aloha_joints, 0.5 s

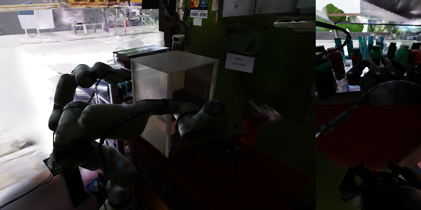R joints -4 -38 -43 -136 -6 129 -40, 348 -657 96, 50 0 -87, 2 100 1, 87. L joints -31 22 10 -107 80 83 52, 619 345 61, 19 98 0, 98 -19 0, 37. Camera -330 -889 677, 64 61 -46, 69 -72 0
[-0.549, 0.390, 0.168, -1.865, 1.396, 1.451, 0.907, 0.42, -0.062, -0.662, -0.748, -2.375, -0.101, 2.244, -0.697, 1.00]

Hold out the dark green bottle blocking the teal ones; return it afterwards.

[-0.592, 0.369, 0.145, -1.896, 1.395, 1.434, 0.896, 0.00, -0.107, -0.770, -0.733, -2.397, -0.096, 2.176, -0.697, 1.00]
